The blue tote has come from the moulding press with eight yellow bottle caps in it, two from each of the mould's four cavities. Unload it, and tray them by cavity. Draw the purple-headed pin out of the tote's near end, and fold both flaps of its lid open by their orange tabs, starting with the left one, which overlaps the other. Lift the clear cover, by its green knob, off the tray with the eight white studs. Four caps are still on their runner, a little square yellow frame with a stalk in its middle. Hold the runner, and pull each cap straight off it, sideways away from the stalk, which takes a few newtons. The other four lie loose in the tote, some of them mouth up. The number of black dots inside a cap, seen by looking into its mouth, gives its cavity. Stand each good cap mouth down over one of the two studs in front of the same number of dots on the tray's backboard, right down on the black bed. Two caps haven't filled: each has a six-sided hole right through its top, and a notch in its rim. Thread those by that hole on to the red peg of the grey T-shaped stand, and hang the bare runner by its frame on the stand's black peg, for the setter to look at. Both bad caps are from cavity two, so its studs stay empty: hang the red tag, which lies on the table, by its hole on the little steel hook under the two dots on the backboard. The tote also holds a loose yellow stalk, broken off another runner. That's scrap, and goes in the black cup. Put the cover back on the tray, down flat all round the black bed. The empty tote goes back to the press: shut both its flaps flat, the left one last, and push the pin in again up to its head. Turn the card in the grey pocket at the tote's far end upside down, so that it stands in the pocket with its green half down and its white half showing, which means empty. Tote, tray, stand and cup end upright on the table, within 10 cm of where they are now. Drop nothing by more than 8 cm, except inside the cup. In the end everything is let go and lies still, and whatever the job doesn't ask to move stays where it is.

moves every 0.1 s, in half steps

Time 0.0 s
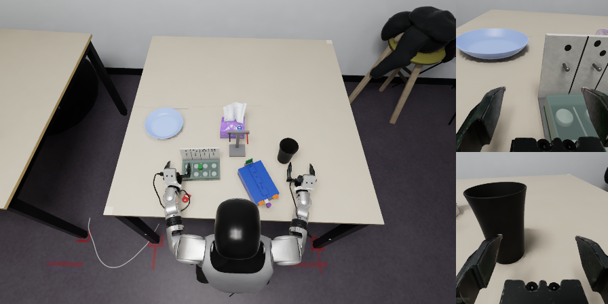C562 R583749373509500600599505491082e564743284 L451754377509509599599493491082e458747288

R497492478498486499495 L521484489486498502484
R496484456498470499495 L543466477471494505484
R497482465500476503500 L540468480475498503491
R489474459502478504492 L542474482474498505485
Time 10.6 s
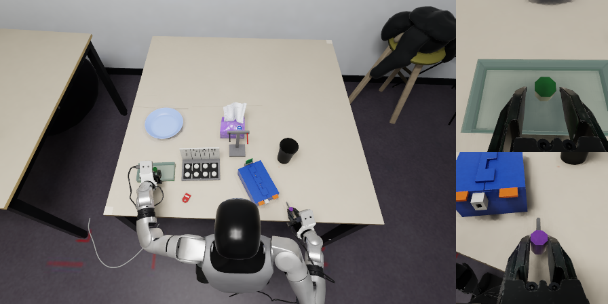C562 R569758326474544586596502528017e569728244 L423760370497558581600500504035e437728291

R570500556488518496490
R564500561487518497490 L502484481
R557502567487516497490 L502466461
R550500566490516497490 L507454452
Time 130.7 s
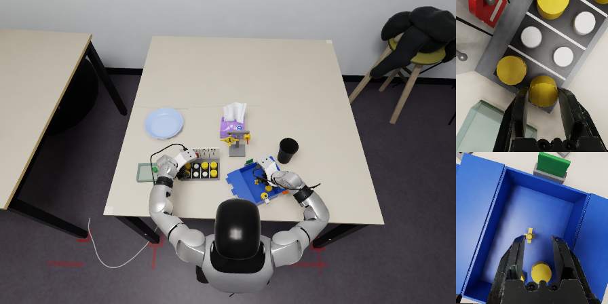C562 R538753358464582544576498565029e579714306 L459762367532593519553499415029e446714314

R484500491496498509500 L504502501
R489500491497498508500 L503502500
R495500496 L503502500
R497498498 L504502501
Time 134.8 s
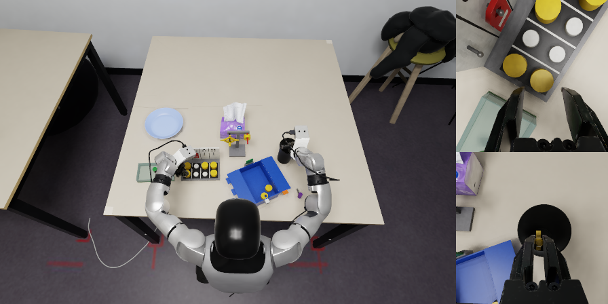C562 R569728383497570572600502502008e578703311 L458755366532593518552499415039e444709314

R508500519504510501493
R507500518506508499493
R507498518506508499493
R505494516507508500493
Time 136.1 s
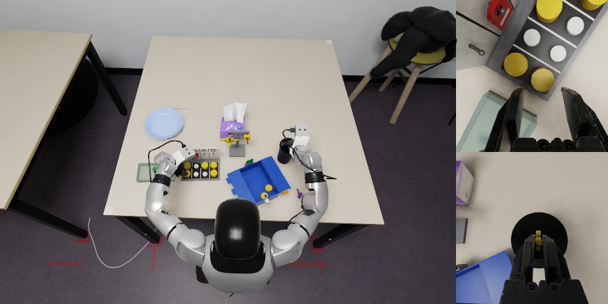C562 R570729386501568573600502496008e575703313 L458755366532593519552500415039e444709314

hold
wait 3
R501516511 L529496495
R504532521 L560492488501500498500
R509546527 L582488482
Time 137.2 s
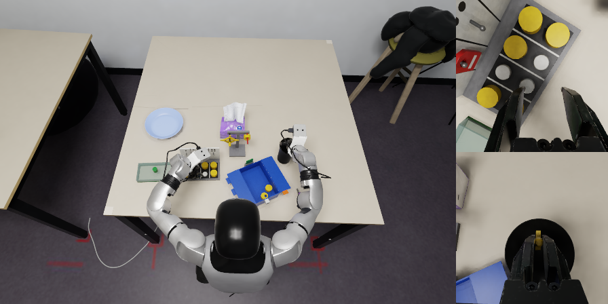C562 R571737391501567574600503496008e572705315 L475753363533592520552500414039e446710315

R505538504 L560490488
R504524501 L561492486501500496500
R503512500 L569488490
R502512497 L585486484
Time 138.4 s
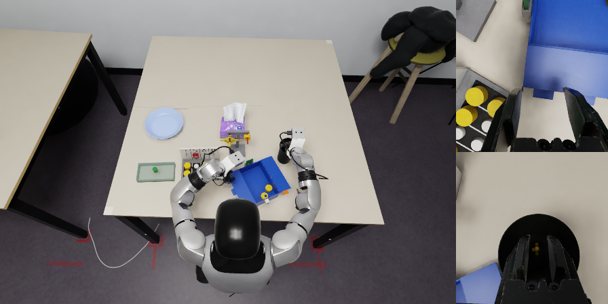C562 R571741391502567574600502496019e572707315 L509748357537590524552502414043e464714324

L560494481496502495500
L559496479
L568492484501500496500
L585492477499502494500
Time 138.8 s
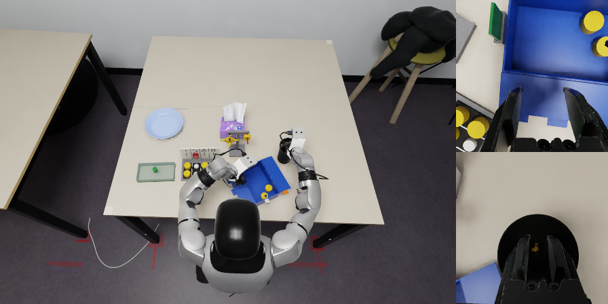C562 R571741391502567574600502496019e572707315 L521747354539589524551501414043e472713326

L558492487
R499480489 L557498488
R499460479 L565504487501500496500
R494446468 L586508480500502493500e550490498
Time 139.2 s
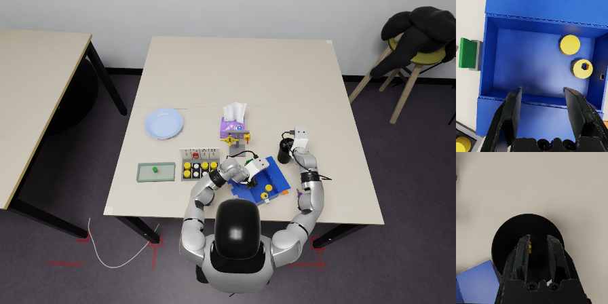C562 R574737389505567574600499494019e574706313 L532747352541588523550500414043e481714326

R480462477500496507500 L559504489e527482501
R488480466498492506500 L554520489
R501486453496490505500 L562538482500502497500
R507482442496488505500 L572544485
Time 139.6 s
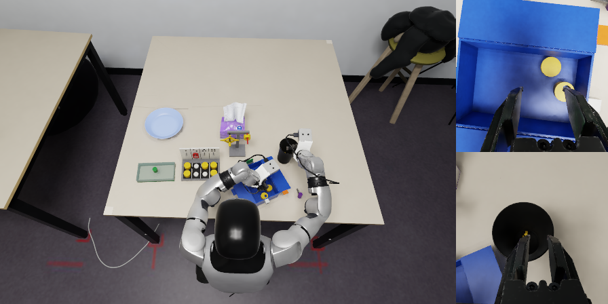C562 R576733383504568573600499496019e579706309 L543751350543587523550498414043e487712325

R492484461497488508500 L549530492
R497496455497486508510 L521518499
R511508443495486506510 L507504500
R517510435494486505505 L505502496
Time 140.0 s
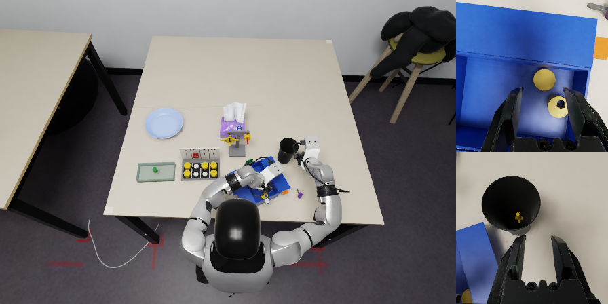C562 R581734373501571570600498500028e585705300 L547753350543587525552499414043e491713324

R512504439497484508506 L506500495
R515502438497484508506 L508500493
R512504441498484509500 L506500495
R500498464501486508500 L505500494
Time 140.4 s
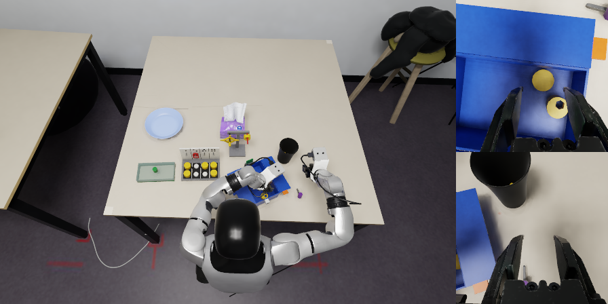C562 R586737361496574567600498508034e590701290 L547754349543587525551499414043e491713324

R499492474504490508506 L502500497
R501494476502492507506
R508498473501494506500e505490471
R502492481502494507500e504494478
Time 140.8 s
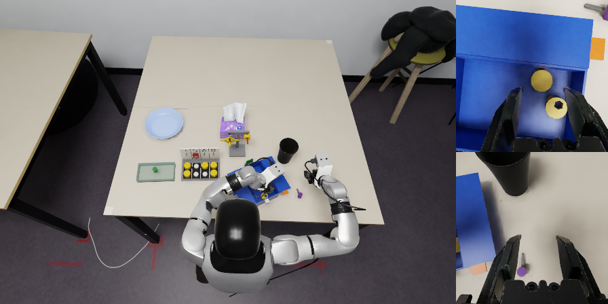C562 R587738356491575566599501513039e591699284 L547753349543587525550499414043e491713324

R505490486502496504500 Le494492505
R510492487 Le492492504
R511494489503498500500
R511496489
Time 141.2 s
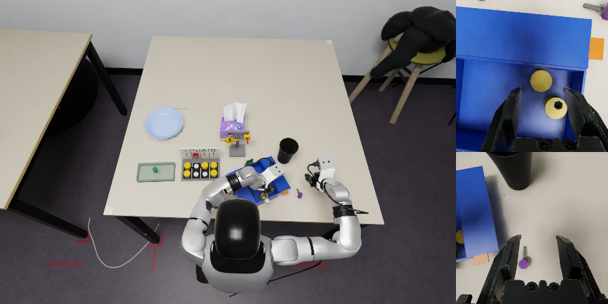C562 R588738353488575565599503515039e591698281 L548753349543587525550500413043e491712324

R510494490503498500500
R510492493
R507492498
R507494500
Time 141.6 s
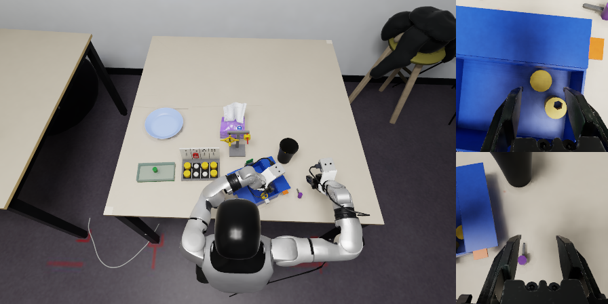C562 R588738351487575565599504516039e591697280 L547754349543587524550499413043e491712324

R506494502
R507496500
R507498500
R507498500
R506500499
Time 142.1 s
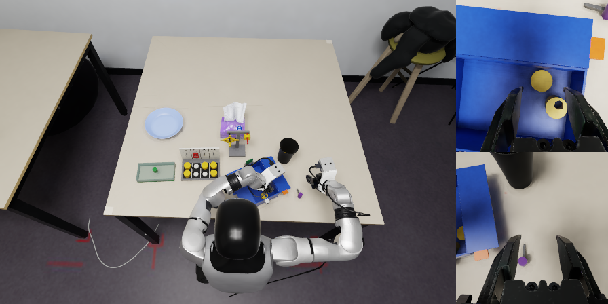C562 R588737352486574566599504516039e591697280 L547754349543587525550500414043e491712324

R506500499
hold
hold
hold
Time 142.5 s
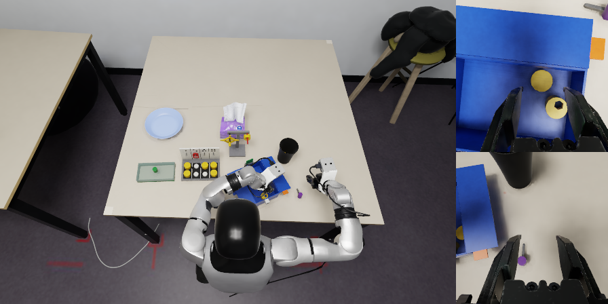C562 R589737351487574566599503516039e591697279 L547754349543587525550500414043e491712324

hold
hold
L509518504
L517536508
L511548511
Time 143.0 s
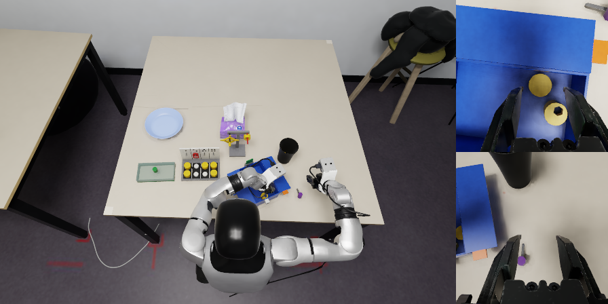C562 R589737351487574566599503516039e591697279 L549757349543587524550499414043e492712323

L507548508
R488500499501484496500 L500546503
R478502496500468490500 L500540500
R472506494501456486500 L502526497
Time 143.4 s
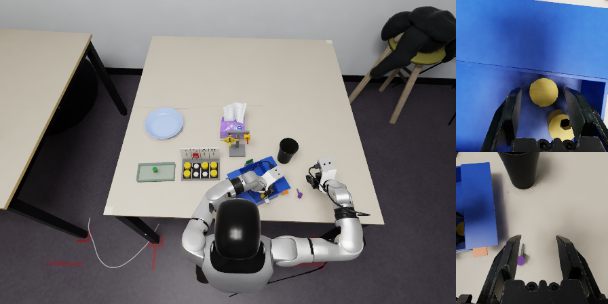C562 R587737351483574565596499526039e591696279 L549764350543587525551499414043e493715322

R469514491500454487500 L501514498
R468510493501454488500 L501506498501500498460
R468508493503454487500 L501504496500502500460
R468510493501454486500 L502504494500502500471
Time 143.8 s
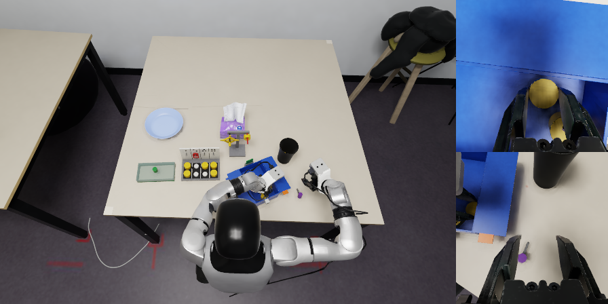C562 R582738350471575560585492551039e591696280 L549765350544586525551500414029e493716322

R468510493501454486500 L502504494500502500472
R468510493500454487500 L500504497500500500472
R469516488499454489500 L501504496
R470514490499456489500 L501474496
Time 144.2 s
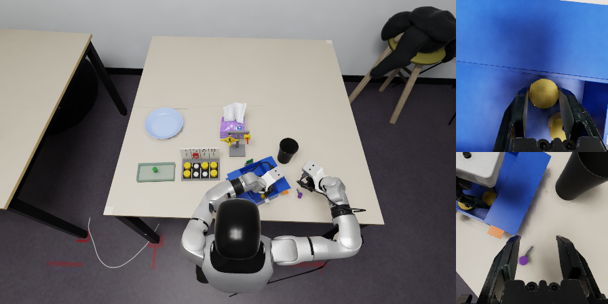C562 R576738350461577551567485573039e591697282 L549764350543586526551500414029e493715322

R474514491499460489500 L500444497
R480512493499470492500 L502434497
R480512493499472492500 L497426500501496496490
R478510493500470493500 L489422501501492496490
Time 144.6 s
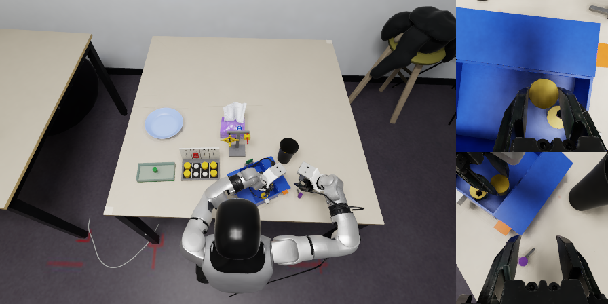C562 R573739349457579544550481584039e591699284 L548754350542587527552501415029e492712323

R476508495500470493500 L488420503502490494490
R479510494500470493500 L468442506503490492490
R479508494500470493500 L442464513505486494490
R478510493499470492500 L428474515506486492490
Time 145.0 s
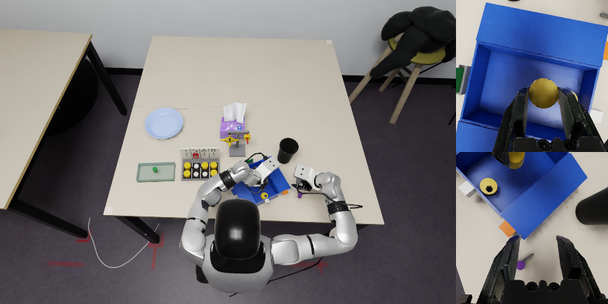C562 R570740348454581537533477592039e591701286 L540747353541585532560502420029e485713325

R478508493499470492500 L431476510506490492490
R478510493499468492500 L429480514506490492490
R478510493499468494500 L428484515506488492490
R476510495499468494505 L428486515506488492490
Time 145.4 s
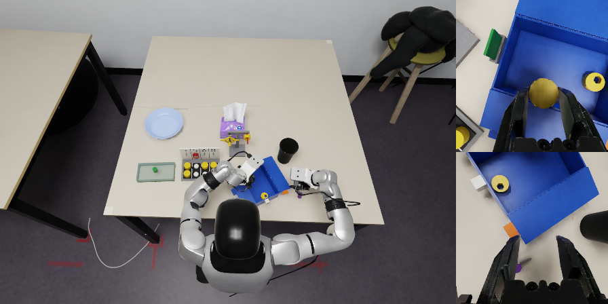C562 R567741347452583529515476596040e590703289 L526746356540583538566502425029e473717325

R476508495499468492505 L429486514507490490490
R476508492499470492500 L429484516507490490490
R476508492499470492500 L429486516507490490490
R476508492500468493500 L427486520508488493490
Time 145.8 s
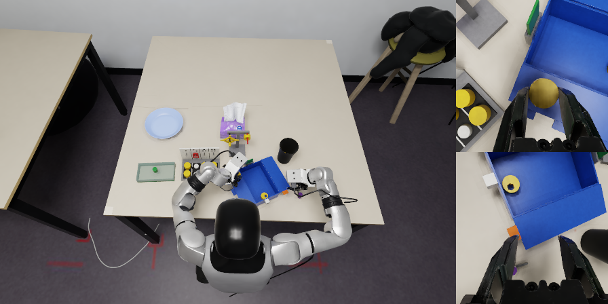C562 R563741347452585521497475597044e589704292 L512746358540581543572501430029e462719322

R476506495500468493500 L426486521508486493490e433490476
R476506495500468493500 L426486521508486493490e433484472
R475506493499468492500 L423488522509486492490
R475508493499468492500e490490523 L429494516506490492490
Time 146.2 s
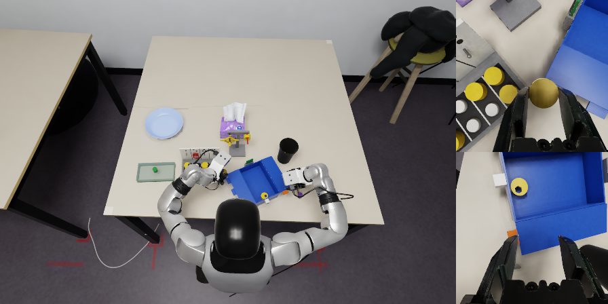C562 R560742346453587513478474594044e588705295 L498746361539579548577500437029e451718317

R475508493499468492500e490488523 L423490524510486493490
R474510491498466493500 L424490527510484493490
R473510489497468498500 L422492526510484493490
R472508491499466494500 L432512526512482491490
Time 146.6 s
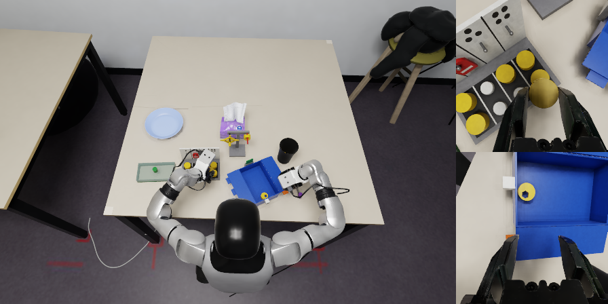C562 R557743345456590505460475588044e586704299 L484748364536577553583499444029e443718310

R473508492500464490500 L445534523513482493490
R476504495499468492500e487484523 L463534519513484493490
R475506493500464490500e485482526 L475532519512488497490
R473510489497460490500 L488536516510492497490
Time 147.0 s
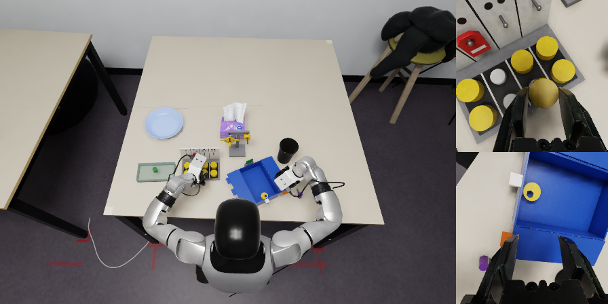C562 R555744345464593499441478578044e584703303 L479756365535573558587498451029e440722304

R464512485496454495500 L494524511507496500490
R467508490499454492500 L494510508
R470508490501454488500 L495496506
R473508492501454486500e473484532 L496494505
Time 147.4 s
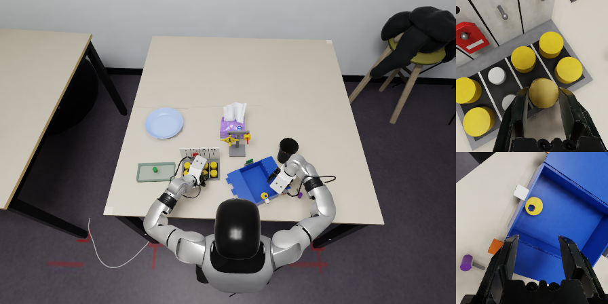C562 R549745344470595490422481559044e580704308 L479759366534573560587499451029e440724303

R473510492501452486500e472482534 L496494505
R474514491500452487500 L496494505
R474518488497452490500 L496494505
R477514490500452487500 L496496505
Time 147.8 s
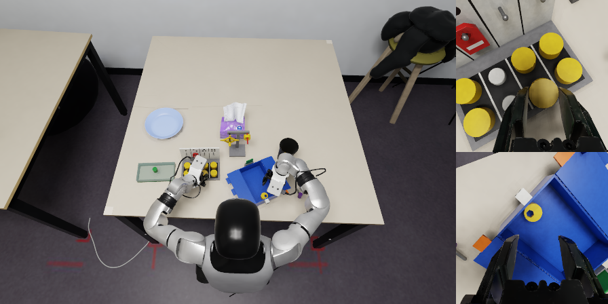C562 R545747343480597484407486535044e575702313 L479759366534573560587499452029e440724303

R483516492501452486500 L498496503
R487520490499454484500 L496496502
R493522492500456487500 L499496502
R496520495501462488500
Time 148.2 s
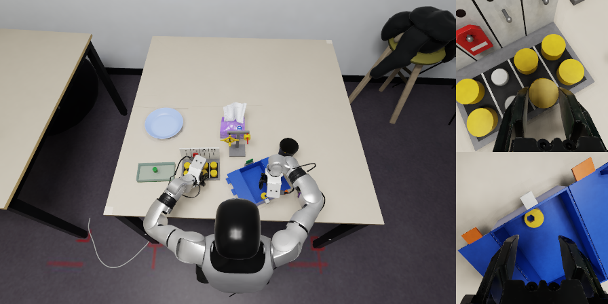C562 R543750341492598481401493510044e570702317 L478759366533572561588500452029e440723303

R498516496501468488500
R497514498503470490500e476484515
R497514498502470491500e476482515
R501516496500470490500
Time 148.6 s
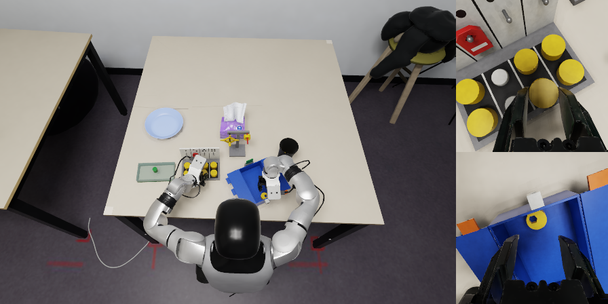C562 R543753341499598482400498493044e567700319 L478759366533572561588500452029e440723303

R499516494499476492500
R498506499499486494500
R497502500500494497500
hold
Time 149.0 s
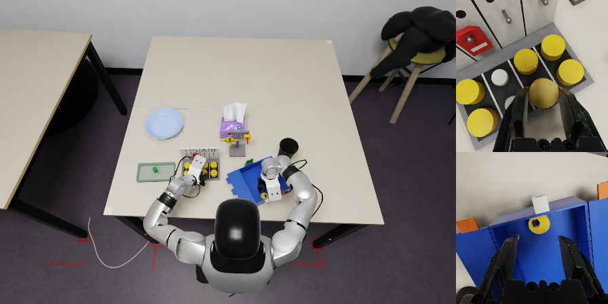C562 R544755341503598482401500486044e566701320 L478759366533572561588500452029e440723303

R496498499
R496498499
R496498499
R496498499
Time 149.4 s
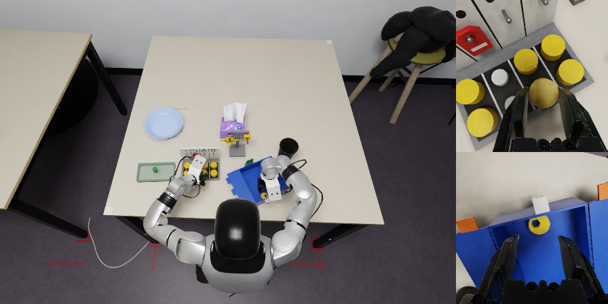C562 R544755341504598482401501486044e566701320 L478759366533572561588500452029e440723303

R496498499
R496498499
hold
hold
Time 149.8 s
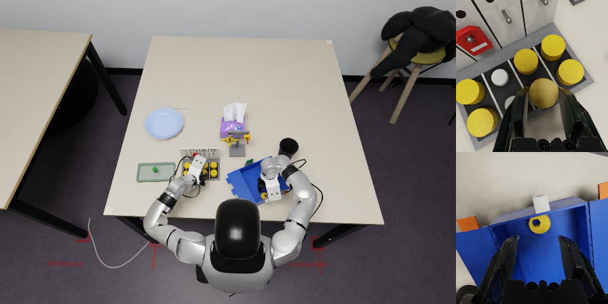C562 R544754341504598482401502485044e566701320 L478759366533572561588500452029e440724303

hold
R498518499500500500506 L498508499501500498490
R498534496500500500506 L498514499
R501546496501500498505 L500520500502500497490
R504548498 L500522500502500497490
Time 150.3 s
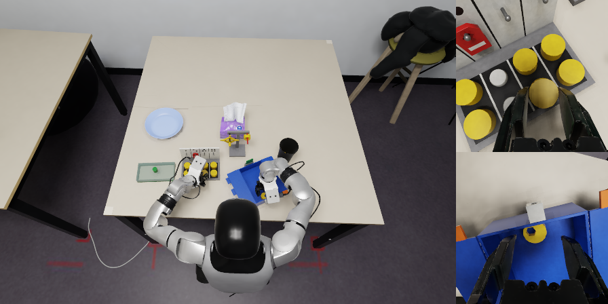C562 R542760339503598480401500485051e565704320 L478760366535571562588499452029e440724303

R504542501e494514501 L498520499
R506538505e493510502 L496512499
R510526503 L499508502
R507514500 L500508503
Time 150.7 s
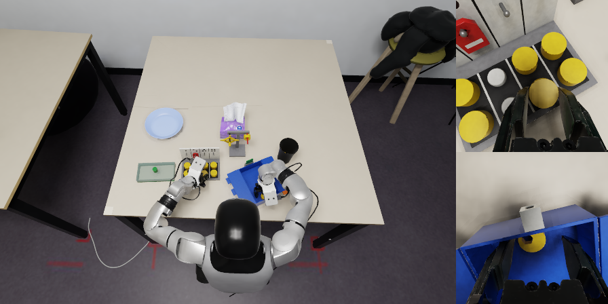C562 R542765340502598482401500485051e564706320 L478761367535570562588498452029e440725302

R508506499500502497460 L501508506
R508506499500502497460 L501508506
R508506499500502497462 L500510503
R508506499500500497472 L500510500
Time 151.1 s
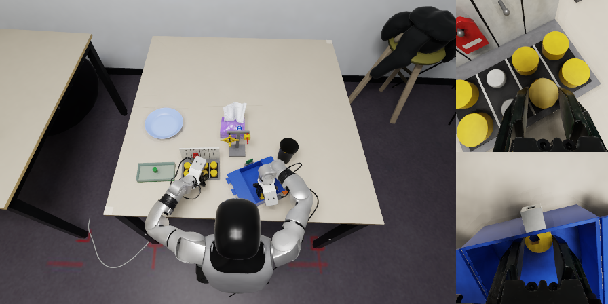C562 R542765340503598482401500485029e564706320 L479762367535571562588499452029e441725303

R508506499500500497472 L500506500
R508504499500500497472 L500506500
R506474499 L500506500
R506444499 L501506498
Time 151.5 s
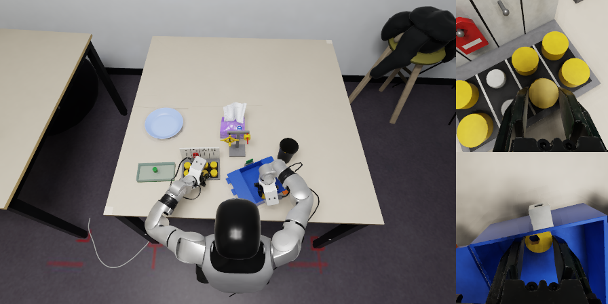C562 R544763341506598484401504485029e565705320 L479762367535570562588499452029e441726303

R496434495 L500506497
R477442500509508514490 L500506497
R475452513521514519490 L501506498
R471458528533516523490e534466478 L500506497
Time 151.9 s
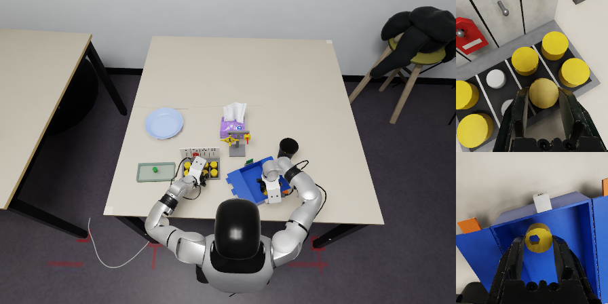C562 R543754342500600491400500491029e569698318 L479762368535570562588499452029e441726303

R468466538539514522490e529476479 L500506497
R477476540541514516490 L500504497
R477480540539516518490 L500504497
R477476540542516517490 L498506496
